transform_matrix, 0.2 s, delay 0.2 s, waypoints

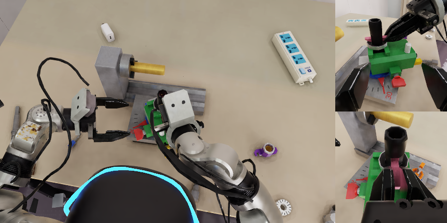R 329 47 143, 68 54 -49, 61 -79 -3, 10. L 279 132 151, 38 -90 -21, -92 -39 2, 70. Camera 46 -38 710, 44 13 -89, 28 -96 0
right matrix: 0.407 0.607 0.682 0.329 0.279 -0.794 0.540 0.047 0.869 -0.029 -0.493 0.143; gripper: 0.010
left matrix: 0.105 -0.919 0.380 0.279 -0.186 -0.394 -0.900 0.132 0.977 0.023 -0.212 0.151; gripper: 0.070

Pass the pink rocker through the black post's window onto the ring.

right matrix: 0.404 0.613 0.679 0.312 0.286 -0.790 0.542 0.033 0.869 -0.025 -0.495 0.155; gripper: 0.016
left matrix: 0.390 -0.706 0.591 0.249 -0.198 -0.691 -0.695 0.191 0.899 0.154 -0.410 0.127; gripper: 0.032
